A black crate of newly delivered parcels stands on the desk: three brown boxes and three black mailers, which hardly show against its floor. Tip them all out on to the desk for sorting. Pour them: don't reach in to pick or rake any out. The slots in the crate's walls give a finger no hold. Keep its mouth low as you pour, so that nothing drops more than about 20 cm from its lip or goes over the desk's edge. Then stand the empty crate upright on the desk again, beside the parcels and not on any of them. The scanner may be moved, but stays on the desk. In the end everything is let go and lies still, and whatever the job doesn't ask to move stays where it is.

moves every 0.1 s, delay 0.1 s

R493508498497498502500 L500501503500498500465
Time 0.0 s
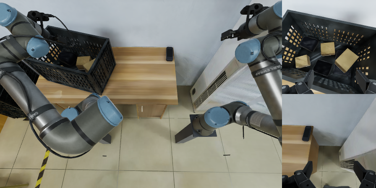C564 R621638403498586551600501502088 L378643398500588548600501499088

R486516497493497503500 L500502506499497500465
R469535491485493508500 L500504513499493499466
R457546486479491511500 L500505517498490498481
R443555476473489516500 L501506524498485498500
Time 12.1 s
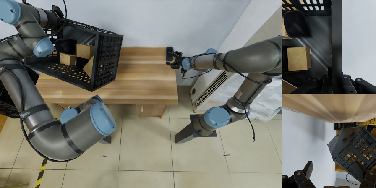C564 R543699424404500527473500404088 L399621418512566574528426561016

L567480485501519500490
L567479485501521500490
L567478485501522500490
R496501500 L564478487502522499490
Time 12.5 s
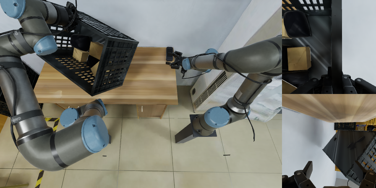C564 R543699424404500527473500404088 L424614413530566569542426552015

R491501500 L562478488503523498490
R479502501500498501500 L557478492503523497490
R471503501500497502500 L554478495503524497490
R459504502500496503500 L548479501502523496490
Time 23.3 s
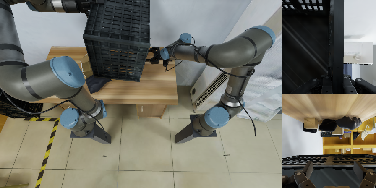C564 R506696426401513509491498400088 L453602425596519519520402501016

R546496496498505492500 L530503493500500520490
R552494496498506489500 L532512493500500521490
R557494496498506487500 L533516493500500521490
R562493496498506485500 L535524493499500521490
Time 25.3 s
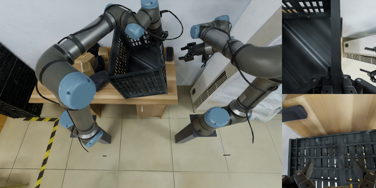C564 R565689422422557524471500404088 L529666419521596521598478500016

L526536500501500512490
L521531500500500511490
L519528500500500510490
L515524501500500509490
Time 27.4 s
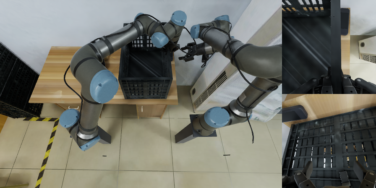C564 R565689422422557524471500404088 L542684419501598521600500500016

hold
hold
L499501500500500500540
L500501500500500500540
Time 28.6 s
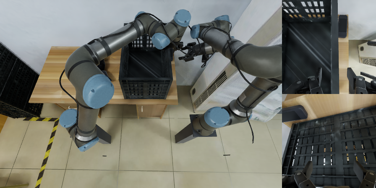C564 R565689422422557524471500404088 L542672414499595530600500500057

L486464488505500499500
L478469491504500500500
L467473494503500500500
L463475496503500500500
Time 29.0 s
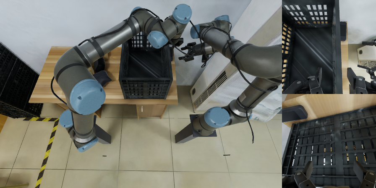C564 R565689422422557524471500404088 L537659409500593537600500500057

L461477497
L463479497502500500500
L471485497
L478490498
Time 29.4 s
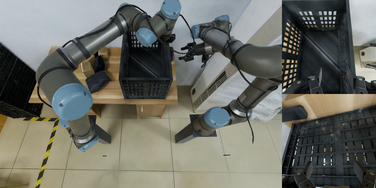C564 R565689422422557524471500404088 L524651408500592539600500500057

L489496499
L495499499
hold
hold
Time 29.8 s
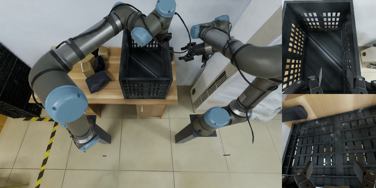C564 R565689422422557524471500404088 L520649407500592540600500500057

hold
hold
hold
hold
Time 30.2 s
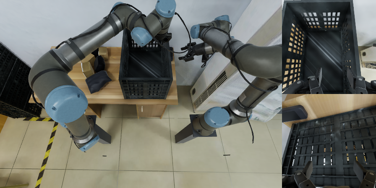C564 R565689422422557524471500404088 L520649407500592540600500500057

hold
hold
hold
hold
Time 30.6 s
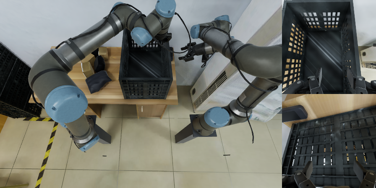C564 R565689422422557524471500404088 L520649407500592540600500500057

hold
hold
hold
hold
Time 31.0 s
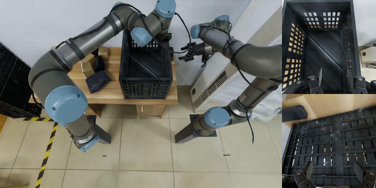C564 R565689422422557524471500404088 L520649407500592540600500500057

done
